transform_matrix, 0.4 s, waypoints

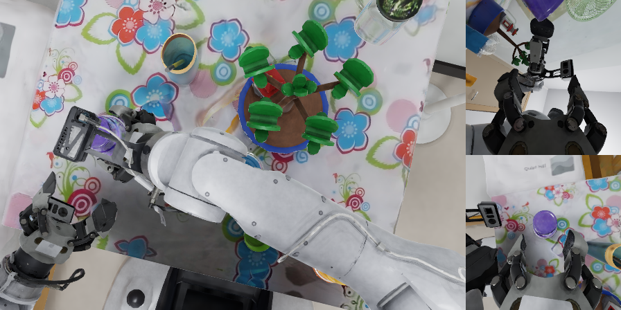R 307 259 133, 8 70 -71, 99 -12 0, 77. L 216 265 180, 90 -41 15, 26 77 58, 89. Camera 281 65 849, 6 0 -100, 24 -97 2
right matrix: 0.090 0.992 0.084 0.307 0.700 -0.123 0.703 0.259 0.708 -0.004 -0.706 0.133; gripper: 0.077
left matrix: 0.353 0.260 0.899 0.216 0.482 0.773 -0.413 0.265 -0.802 0.579 0.147 0.180; gripper: 0.089

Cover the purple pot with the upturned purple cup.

done
